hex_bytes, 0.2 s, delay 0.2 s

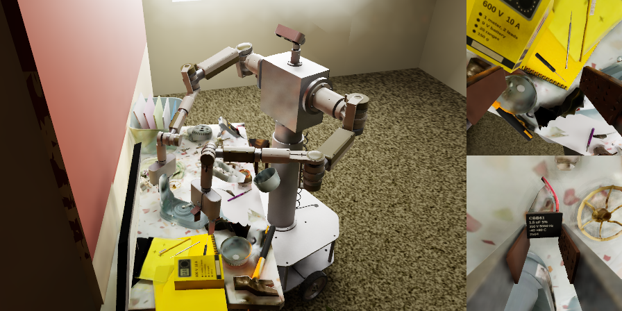R -328 1239 1521, -4 100 3, 59 0 81, 32. L -113 1112 1153, -8 100 -6, -62 0 78, 84. Camera 1289, 0 56 83, 100 0 0

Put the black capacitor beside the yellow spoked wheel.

7F080784D7FB7FB804D02800800800800800800000
